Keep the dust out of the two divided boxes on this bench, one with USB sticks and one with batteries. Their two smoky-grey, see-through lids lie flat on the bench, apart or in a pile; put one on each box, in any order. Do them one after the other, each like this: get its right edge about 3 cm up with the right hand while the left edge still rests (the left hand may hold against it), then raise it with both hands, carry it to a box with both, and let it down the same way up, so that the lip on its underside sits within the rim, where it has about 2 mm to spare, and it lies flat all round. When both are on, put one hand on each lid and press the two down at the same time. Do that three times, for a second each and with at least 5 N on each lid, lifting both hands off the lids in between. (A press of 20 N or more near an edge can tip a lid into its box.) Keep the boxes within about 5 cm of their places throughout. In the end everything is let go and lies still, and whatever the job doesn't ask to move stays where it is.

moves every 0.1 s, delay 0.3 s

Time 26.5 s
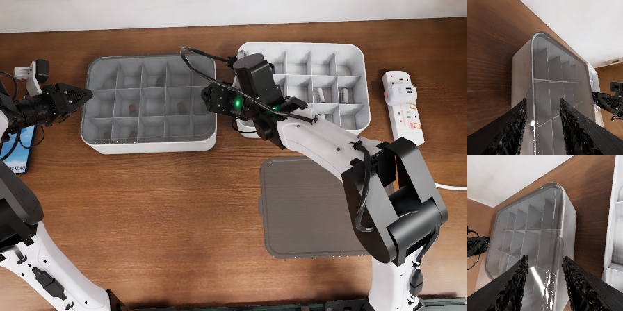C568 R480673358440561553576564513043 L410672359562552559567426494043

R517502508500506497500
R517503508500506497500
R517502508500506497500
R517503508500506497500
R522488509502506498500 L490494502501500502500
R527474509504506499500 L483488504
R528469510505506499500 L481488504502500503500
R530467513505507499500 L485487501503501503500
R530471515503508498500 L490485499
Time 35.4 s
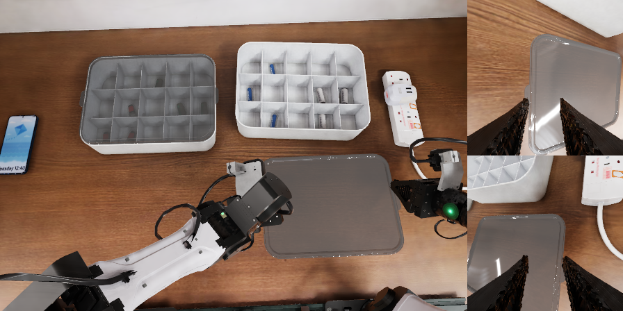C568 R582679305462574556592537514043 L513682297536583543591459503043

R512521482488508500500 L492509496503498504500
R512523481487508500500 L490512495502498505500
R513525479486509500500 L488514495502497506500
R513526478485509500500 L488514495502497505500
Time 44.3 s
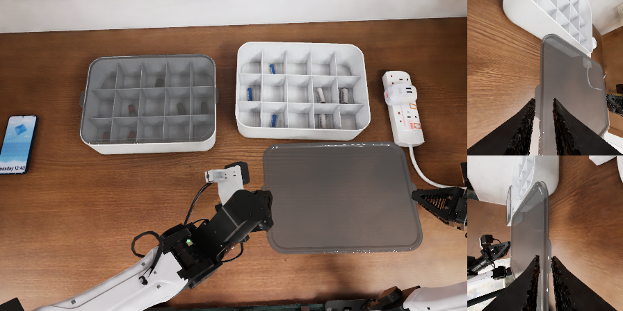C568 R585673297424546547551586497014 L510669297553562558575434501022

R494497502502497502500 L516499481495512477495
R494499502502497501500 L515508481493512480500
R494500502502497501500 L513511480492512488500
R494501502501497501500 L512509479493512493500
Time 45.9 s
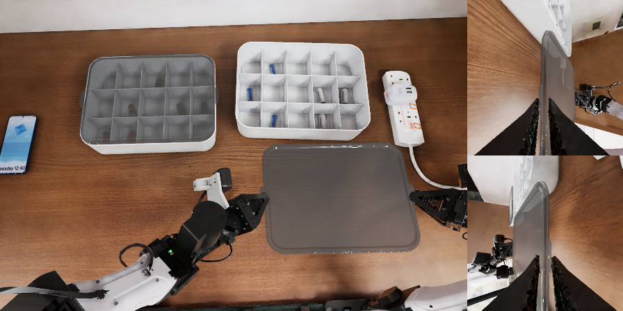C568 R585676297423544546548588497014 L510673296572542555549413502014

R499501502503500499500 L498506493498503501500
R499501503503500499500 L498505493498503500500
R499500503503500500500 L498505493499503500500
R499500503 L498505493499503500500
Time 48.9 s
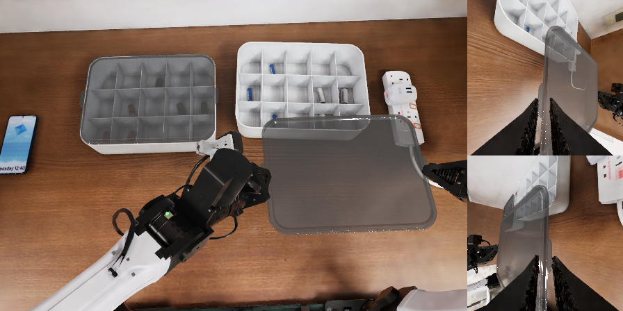C568 R584654307435556552566575501016 L509652305554568550575435507018

R483484539501500502500 L504481538506510500500
R483489540501501503500 L505484539506510498500
R482491541500501504500 L504487539506510498500
R486490528500501504500 L508487525505510497500
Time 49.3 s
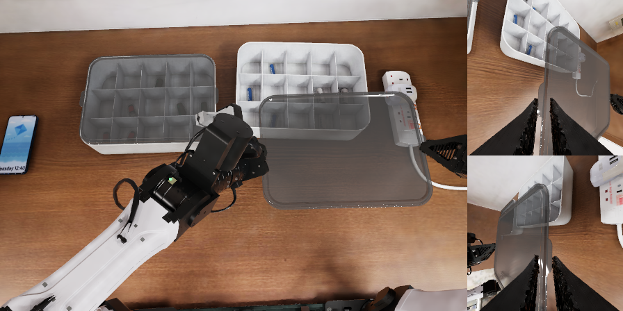C568 R582651318438558553569572503016 L507650317550569552579439504018

R486488528501501504500 L508487526506510497500
R486487533502501503500 L508487531506510497500
R483487541503500502500 L506488538506510497500
R486487529502500502500 L508489525505509496500
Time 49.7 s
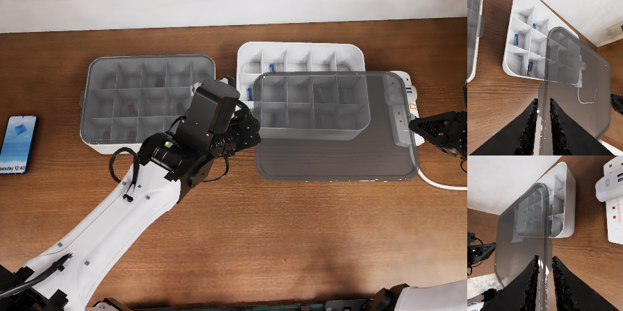C568 R580652329438556554568574502016 L504650330550568553580440501018

R487487528 L507489525505509497500
R488487533503501501500 L505489529505508497500
R487487541504501500500 L502490538506508498500
R488489528 L504492524504507498500
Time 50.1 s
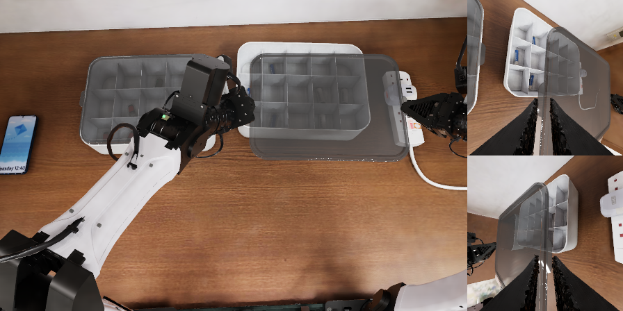C568 R578652338438555556567574502016 L503650340551567554580440498018

R490490528 L502493524504507498500
R492491533502501499500 L499494529504505499500
R491492542503502499500 L496496538504505499500
R492493530 L499497525502505499500
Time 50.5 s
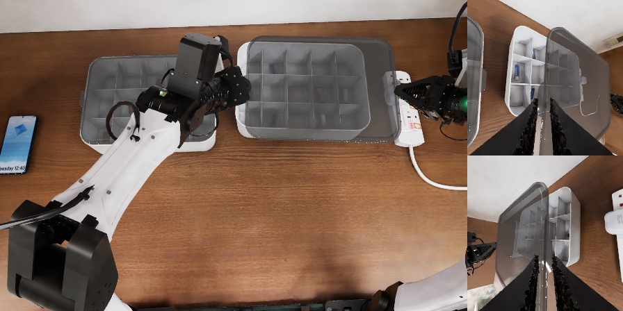C568 R577652347438554557567574503016 L501650351552565555580440495018

R493501527 L498505522502505499500
R495507529 L497511524502504499500
R495512533501502498500 L495517527502503499500
R496507524 L497513519502503499500
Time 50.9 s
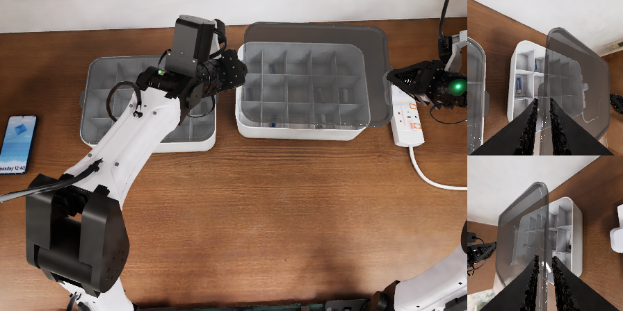C568 R575654357438553559567574503016 L499652361553564555580440494018

R498505515 L498511510502503500500
R500502511502502498500 L500508505503503500500
R500505508 L500511503502503500500
R499511504 L499518500500503500500
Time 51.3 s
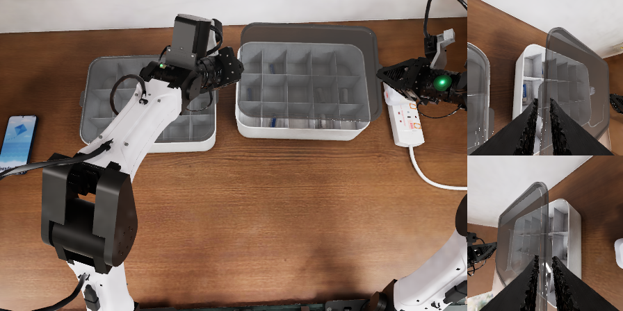C568 R573661362438554558567575502016 L498658366553565554580440495018

R498515502497501499500 L498522497498503500500
R498514501497501499500 L498522496498503500500
R498511502 L498519496498503501500
R498510502 L498518496498503501500
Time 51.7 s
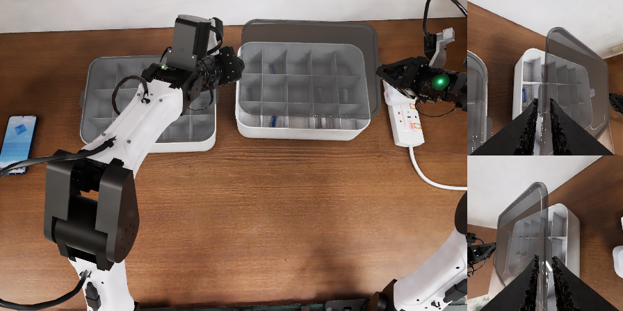C568 R574663364439553559567574503016 L498660368554563556579440493018

R498509502 L498518496
R498510502 L497519496
R498507502 L498516496
R498504502 L498514496
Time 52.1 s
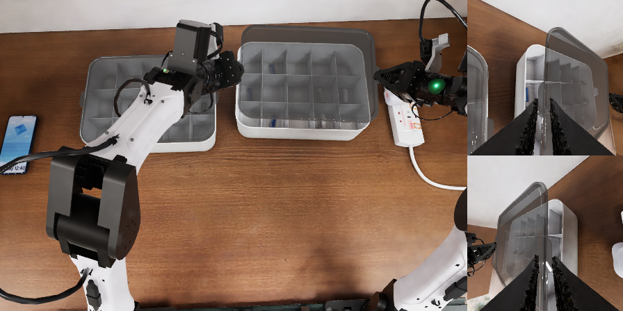C568 R574666363439553559567575502016 L498663368554564555579440493018

R498502503 L498511497
R498501503 L498510497
R498501503 L498510497
R498501503 L498510497
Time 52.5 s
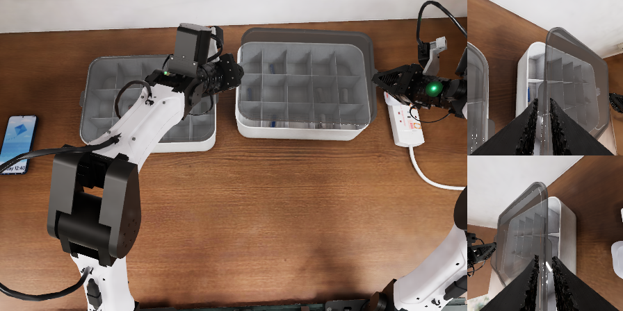C568 R574667363439553558567575502016 L498664367553564555580440493018

R498501503 L498510497
R498501503 L498510497
R498500503 L498507497
R499500503 L499504498
R500500502 L500502498
R501500502 L501502498
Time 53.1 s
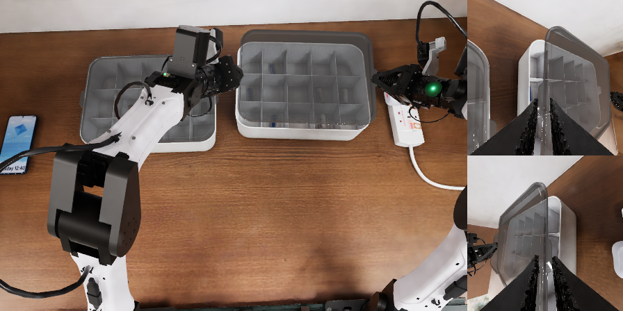C568 R573667363439554558567574502016 L497666367554565554580440492018

R501500502 L501502498
R501500502
R501500502
R501500502
R501500502
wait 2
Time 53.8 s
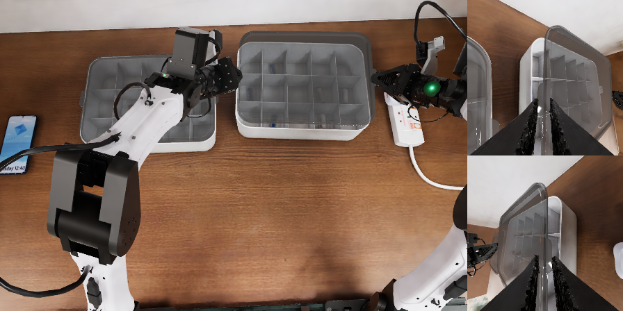C568 R573667364439554558567574502016 L497667367554565553580440492018

hold
R500501502 L500499501500500498500
R499502503 L500499502
R498504503 L499500503501500497500
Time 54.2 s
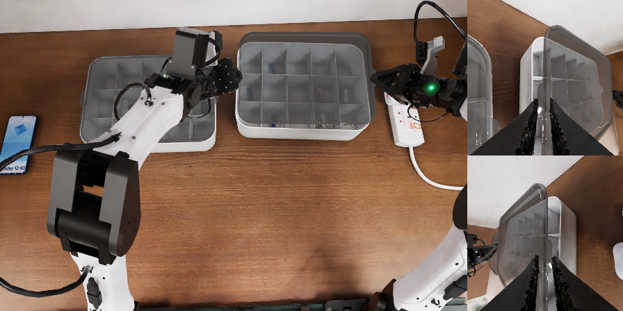C568 R573667364440554559568574502016 L497667367554565553580440492018

R497506502 L498500504501500496500
R498507501 L499500502500500497500
R498508499 L500499501
R499508498
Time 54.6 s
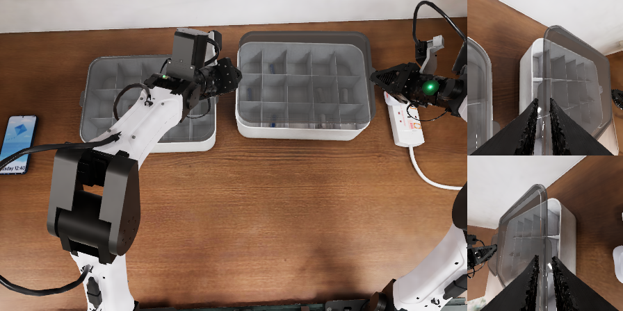C568 R573668365440554559568573503016 L497668368556563554579439491018

R499506498 L501498501
R499506497
R499506497 L501498501
R499506497 L501498501
